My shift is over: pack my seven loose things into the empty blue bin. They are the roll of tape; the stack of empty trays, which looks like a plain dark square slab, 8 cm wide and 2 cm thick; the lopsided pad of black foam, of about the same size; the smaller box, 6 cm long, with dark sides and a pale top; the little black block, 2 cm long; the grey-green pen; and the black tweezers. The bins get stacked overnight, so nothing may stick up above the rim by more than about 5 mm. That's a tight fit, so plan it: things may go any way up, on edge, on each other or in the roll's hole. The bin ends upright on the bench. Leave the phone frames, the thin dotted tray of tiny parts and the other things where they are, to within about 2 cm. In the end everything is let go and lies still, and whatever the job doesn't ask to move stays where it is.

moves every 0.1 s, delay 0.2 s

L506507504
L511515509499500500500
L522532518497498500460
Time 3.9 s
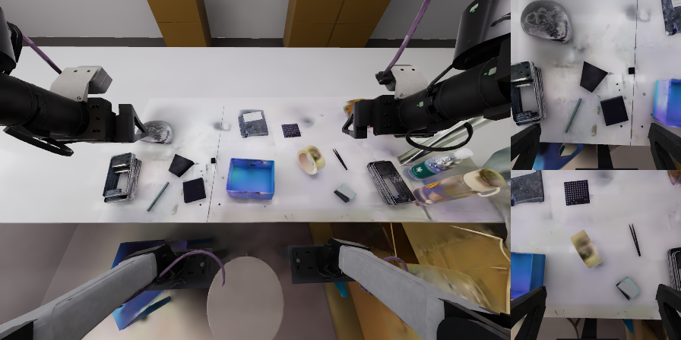C563 R566565313498588547600500504090 L427565306499589545600498505090

L528543526496496499460
L531553533495494499470
L530557537495491500490
L529559538495490500495
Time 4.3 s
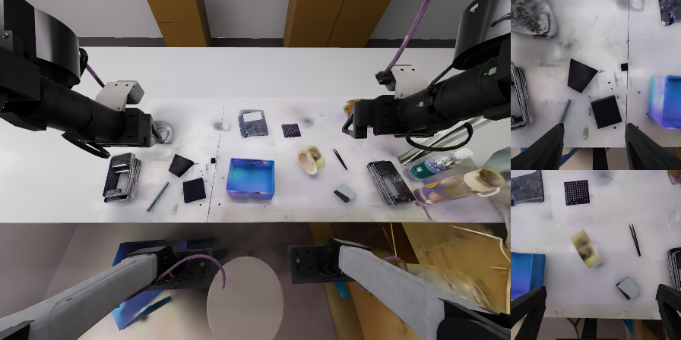C563 R566565313498588547600500504090 L438578311502592538600497502046

L529559538495489500500
L526559535496489500500
L524558531496490500500
L519555525497491500500
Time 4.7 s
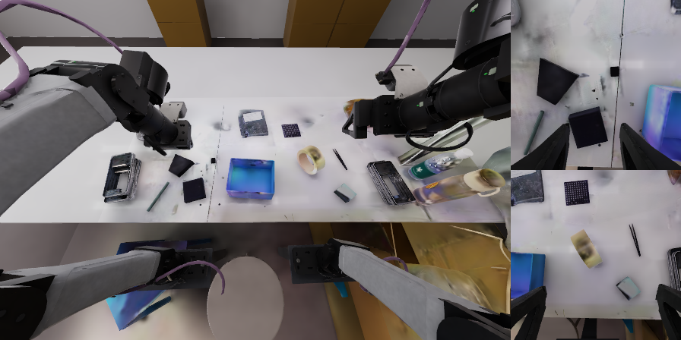C563 R566565313498588547600500504090 L449599321500596528600498507041

L516552522498492500500
L512549517498493500500
L510548513498494500500
L506541509499495500500
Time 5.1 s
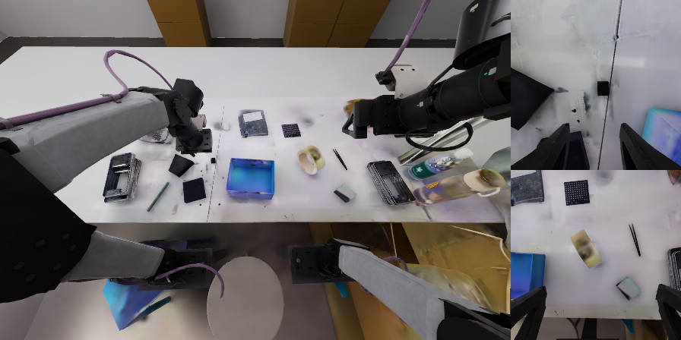C563 R566565313498588547600500504090 L455616327499597522599499512041

L503535505499496500500
L501522503500497500500
L500512502
L500507500
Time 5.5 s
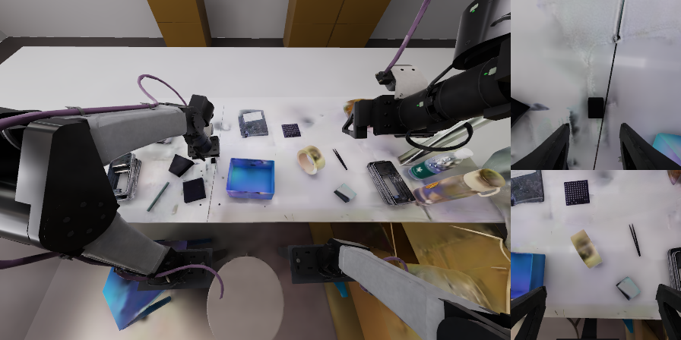C563 R566565313498588547600500504090 L456627329499598521599498515041

L499506498
L499506496
L499506495
L499507495
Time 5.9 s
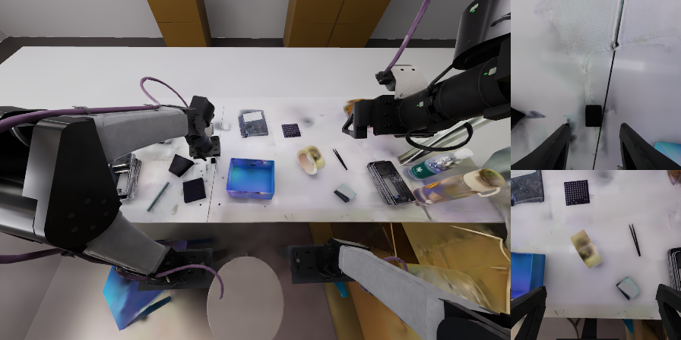C563 R566565313498588547600500504090 L457627330499597523599498515041

L499505496
L499504498
hold
hold
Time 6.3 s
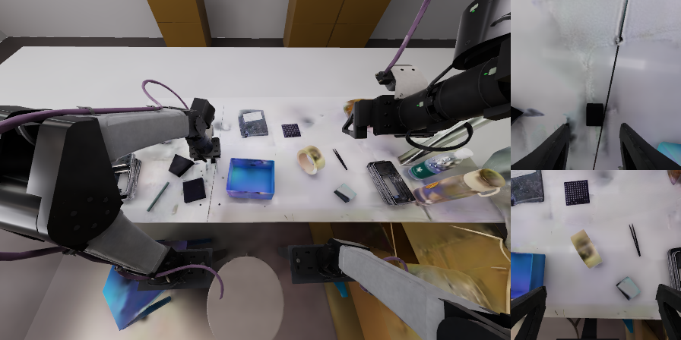C563 R566565313498588547600500504090 L457629329498598521599498517041

hold
L500503500
L501505500
L501508499
L501509500500500501500
L501509501
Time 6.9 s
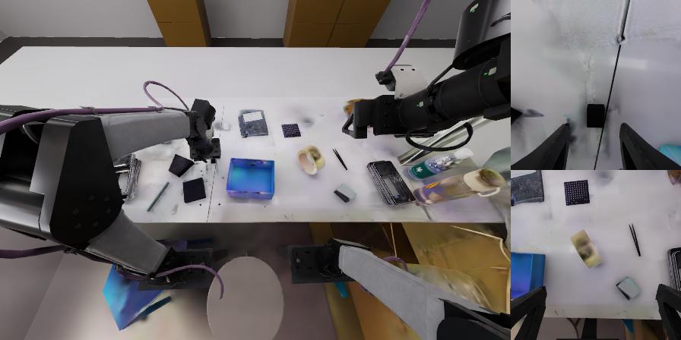C563 R566565313498588547600500504090 L457630329498598520599499516041

L501507502
L500507502
L500507502
L500508502
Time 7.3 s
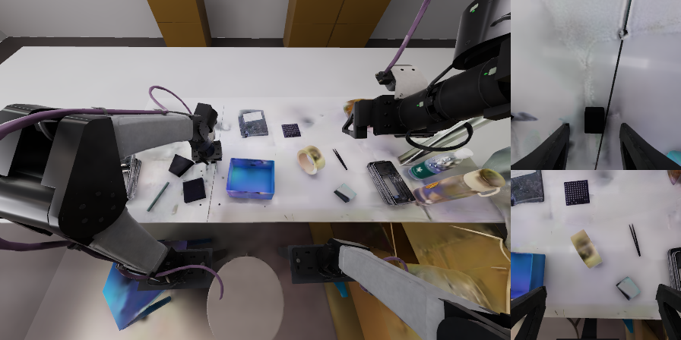C563 R566565313498588547600500504090 L457633328497598520599500516041

L500509502
L500507502501501501500
L500504502
hold
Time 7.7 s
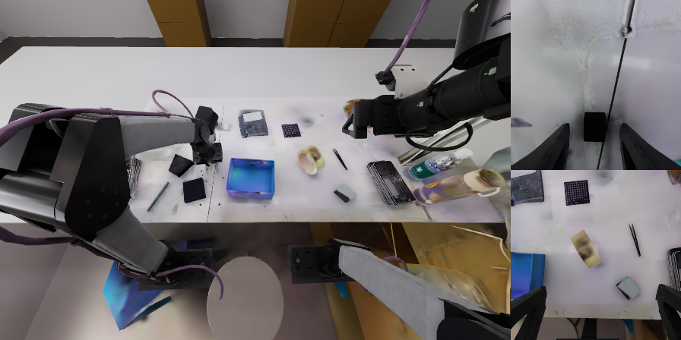C563 R566565313498588547600500504090 L457636328497598520599500517041

hold
hold
hold
hold
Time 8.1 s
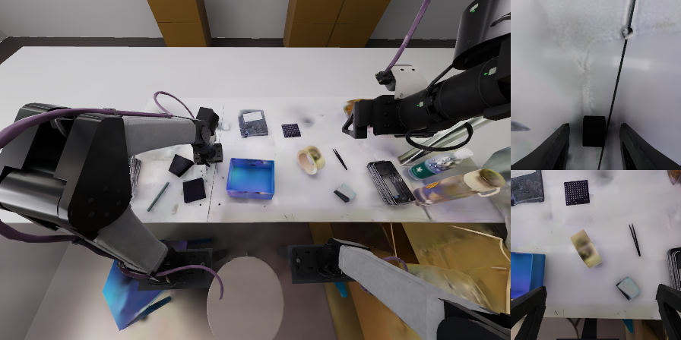C563 R566565313498588547600500504090 L457636329496598521599500516041

hold
L500500500500500500460
L500499500500500500460
L500499500500500500482
L500499500500500500484
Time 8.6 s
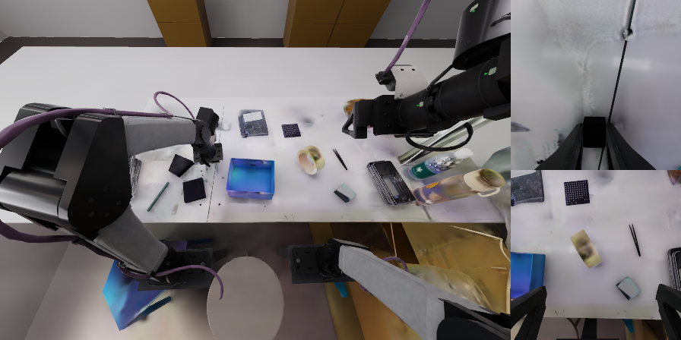C563 R566565313498588547600500504090 L457636329496598521599500516017

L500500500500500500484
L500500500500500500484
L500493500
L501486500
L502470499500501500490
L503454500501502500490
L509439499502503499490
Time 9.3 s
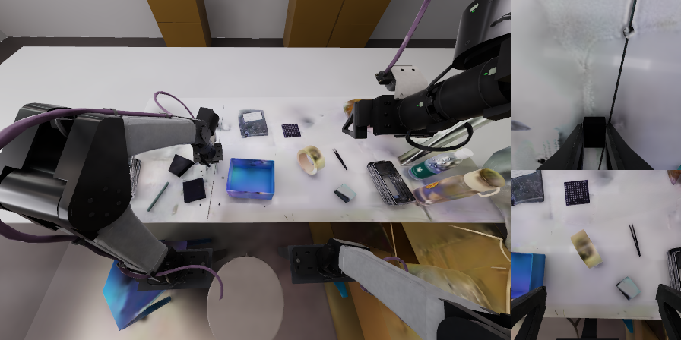C563 R566565313498588547600500504090 L457636328496598519599501516017

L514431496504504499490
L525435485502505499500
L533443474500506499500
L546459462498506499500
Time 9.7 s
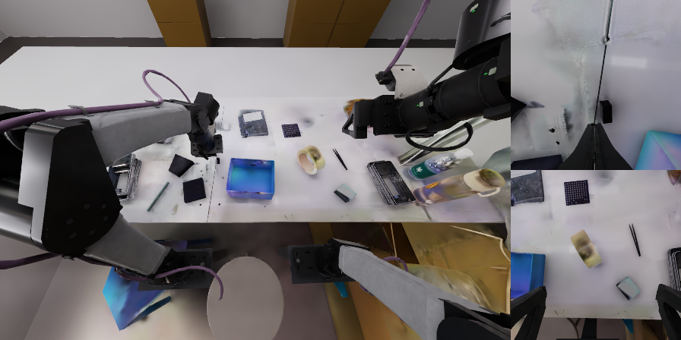C563 R566565313498588547600500504090 L461619328497597522599500511000

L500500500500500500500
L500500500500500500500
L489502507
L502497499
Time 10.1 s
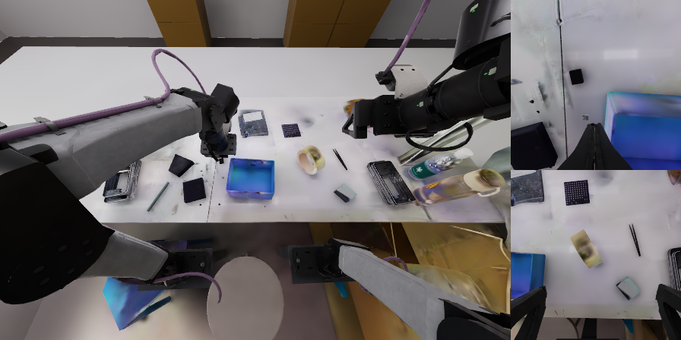C563 R566565313498588547600500504090 L469613324498598521600500506000

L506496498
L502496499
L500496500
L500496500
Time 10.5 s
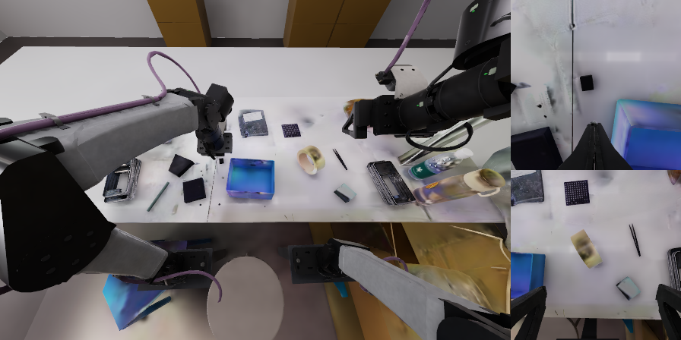C563 R566565313498588547600500504090 L469614324498598521600501505000

L498501503499499499529
L495506506498498499529
L494514509495495498519
L492521513493493498500
L493527514490491497500
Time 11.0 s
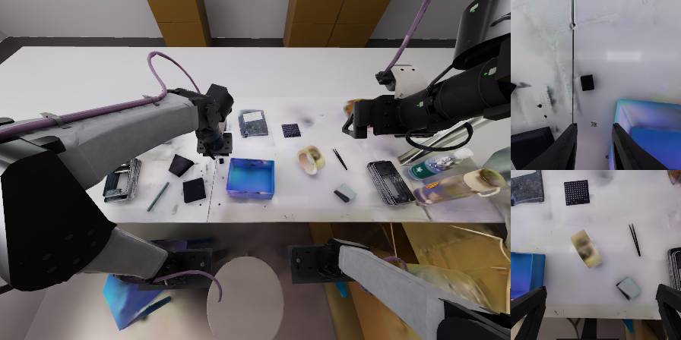C563 R566565313498588547600500504090 L468615324497598520600502506029

L495529512489490496500
L498530507490491495500
L499530503491491495500
L501527501494494496500
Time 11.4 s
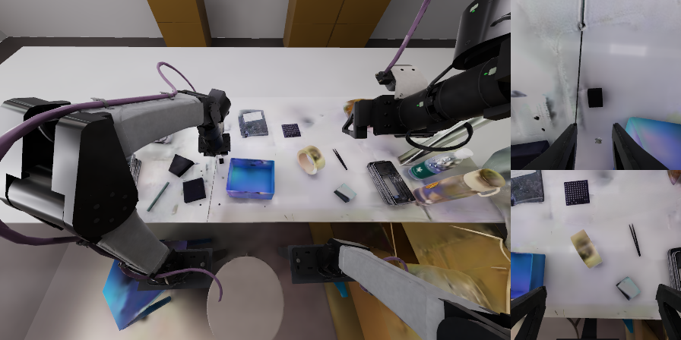C563 R566565313498588547600500504090 L465625328497600509599502514029

L503525503497495496500
L503520504500497497500
L502517502500497497500
L501513500499497498500
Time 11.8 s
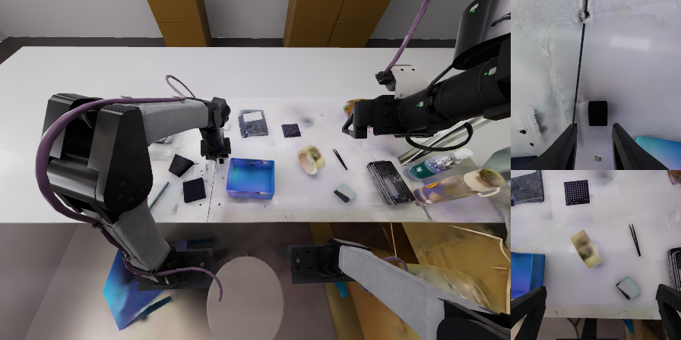C563 R566565313498588547600500504090 L465632328498600505599501517029

L501510500499497498500
L501508499498497498500
L500507498498498498500
L500507497498498499500
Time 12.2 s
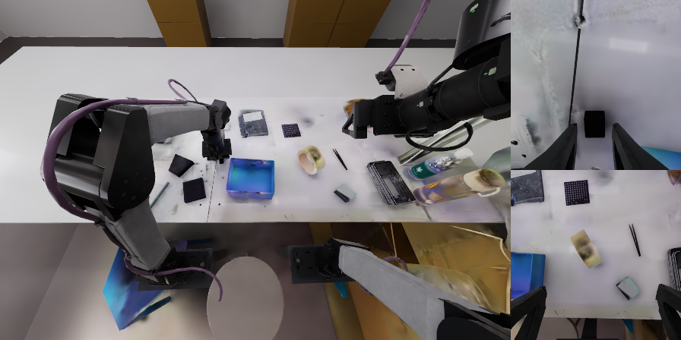C563 R566565313498588547600500504090 L465633329498600506598501517029

L500507497498498499500
L500506497498498499500
L499504498
hold
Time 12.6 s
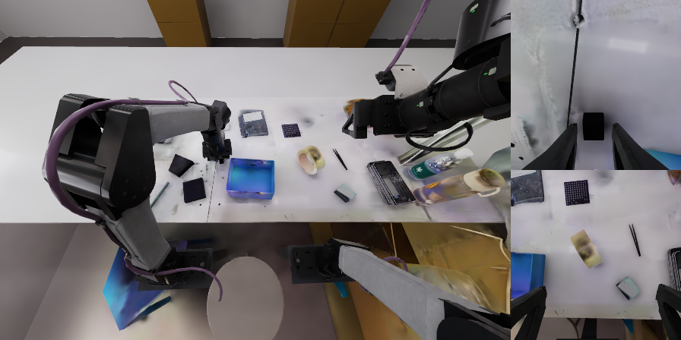C563 R566565313498588547600500504090 L466635328499600505598500518029

hold
hold
hold
hold
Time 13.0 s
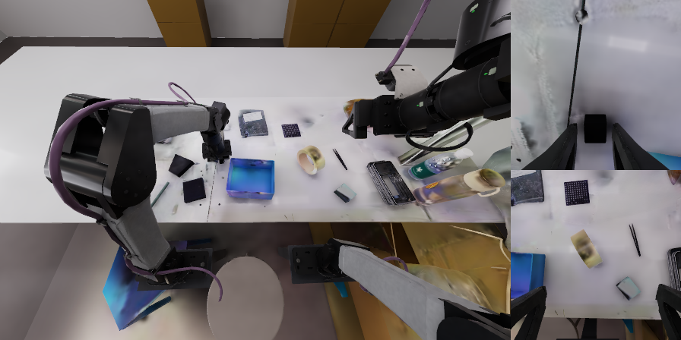C563 R566565313498588547600500504090 L465635328500600504598500520029

L502501499
L503503499499501501500
L503502499
L502502500
hold
L502498502
L502498502
L502498502
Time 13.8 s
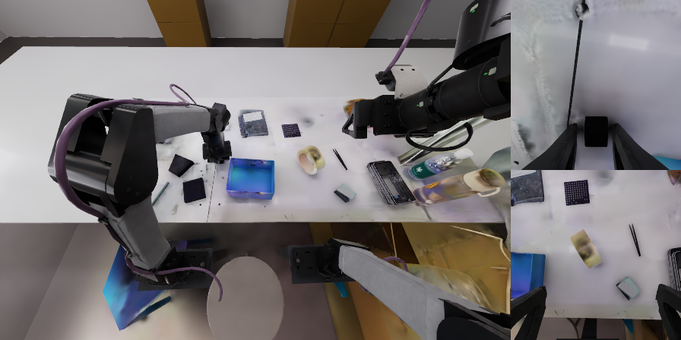C563 R566565313498588547600500504090 L465636328499600503598500520029

L502498502
L502498503
L502498503
L502498502
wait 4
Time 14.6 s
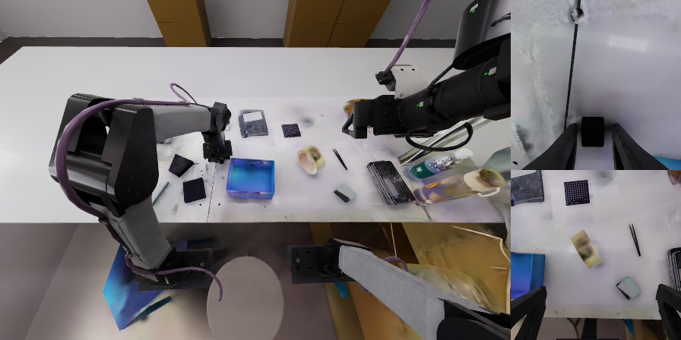C563 R566565313498588547600500504090 L466636328499600504598500519029

L499500500500500500472
L499500500500500500472
L499499500500500500485
L499500500500500500485
L499500500500500500485
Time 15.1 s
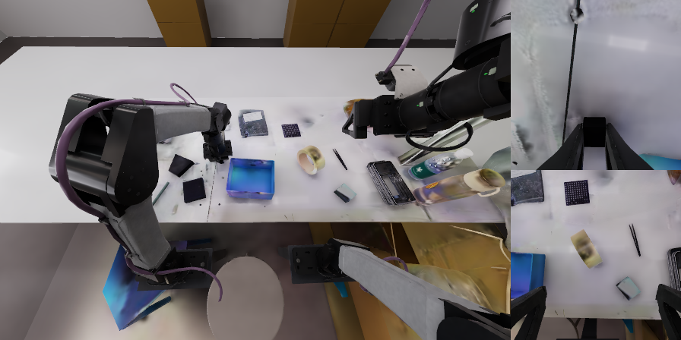C563 R566565313498588547600500504090 L466636328499600503598500519017

L500493500
L501486500
L500471500
L500458499
L500445497501501500490
L500436495
L508434487504504500490
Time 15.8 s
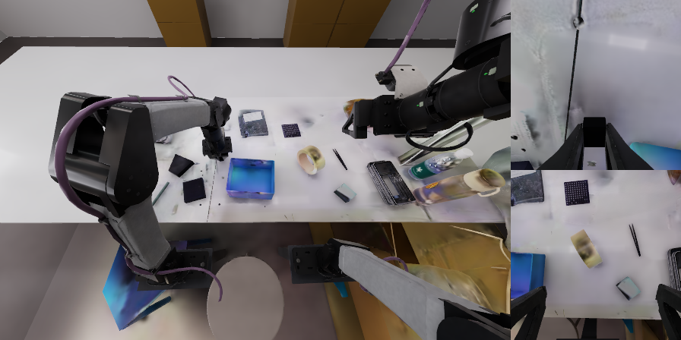C563 R566565313498588547600500504090 L466629330499600502598500519017

L516438477504506501490
L532455461505509502490
L542468453507510502490
L546488449509510502490
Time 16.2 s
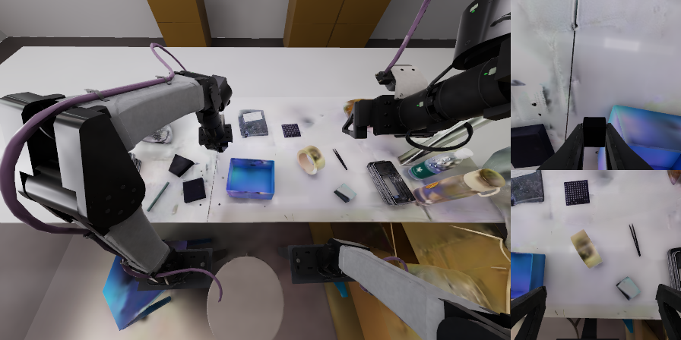C563 R566565313498588547600500504090 L472611326500600508599499513017

L545503450510509502490
L534519466510506501490
L525528482511503499490
L514527497511501498490
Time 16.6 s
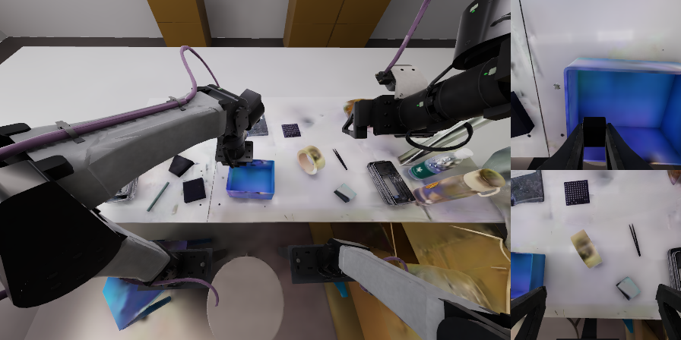C563 R566565313498588547600500504090 L489612307499599511600501496017

L506522507511499498490
L505508511510499497490
L503501511508499497490
L501498508506499498490
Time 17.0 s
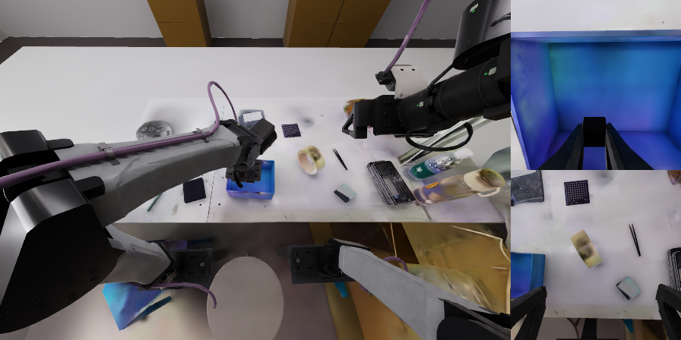C563 R566565313498588547600500504090 L492621304500599516600501495017

L499498505505499500490
L497498503504499500490
L496498502503499501490
L497497501
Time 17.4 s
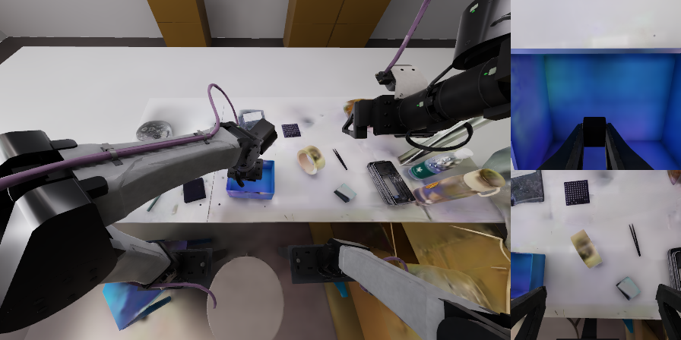C563 R566565313498588547600500504090 L493621306501598519600500495017

L499495502
L500496501
L500497500
hold
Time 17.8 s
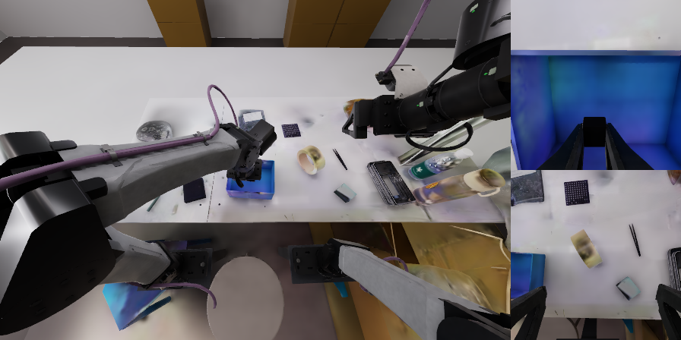C563 R566565313498588547600500504090 L492621306500598521600501496017

hold
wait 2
L500509500
L500517502
L500529502
